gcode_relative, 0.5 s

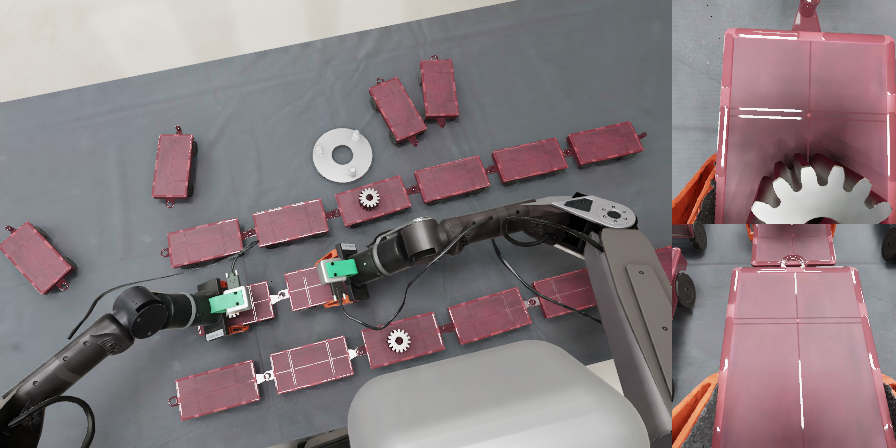R 349 64 73, 1 76 -65, 100 -2 -2, 75. L 355 250 28, -2 -49 -87, -100 1 1, 75. Camera 214 82 923, 28 -8 -96, -26 -97 0

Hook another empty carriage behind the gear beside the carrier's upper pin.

T1 G91 G1 X-1.0 Y-1.2 Z-15.8 A0.1 B0.1 C-0.1 S61.5
T2 G91 G1 X0.0 Y-0.3 Z0.0 A0.0 B0.0 C0.0 S61.1
